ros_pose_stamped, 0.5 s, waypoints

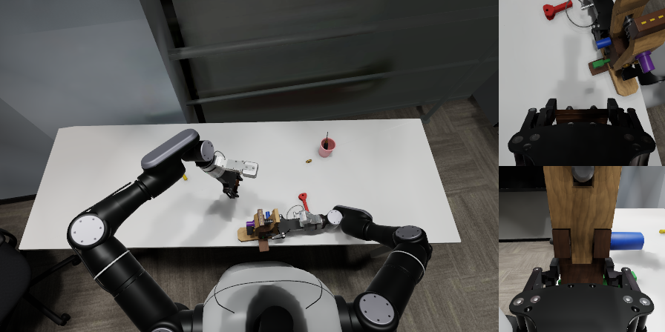R 304 -32 74, -7 100 0, 100 7 -2, 48. L 417 76 239, -9 -40 -91, -96 26 -2, 55. Camera 59 29 1159, 43 0 -90, -5 -100 -2
right_pose: {position: {x: 0.3040, y: -0.0315, z: 0.0743}, orientation: {x: -0.487, y: -0.513, z: -0.478, w: 0.521}}
right_gripper: {position: 0.0480}
left_pose: {position: {x: 0.4169, y: 0.0759, z: 0.2394}, orientation: {x: 0.592, y: -0.778, z: 0.135, w: 0.163}}
left_gripper: {position: 0.0555}

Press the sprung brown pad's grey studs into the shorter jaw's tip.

right_pose: {position: {x: 0.3039, y: -0.0315, z: 0.0743}, orientation: {x: -0.486, y: -0.514, z: -0.478, w: 0.521}}
right_gripper: {position: 0.0049}
left_pose: {position: {x: 0.3343, y: 0.0004, z: 0.2816}, orientation: {x: 0.630, y: -0.658, z: 0.285, w: 0.298}}
left_gripper: {position: 0.0150}
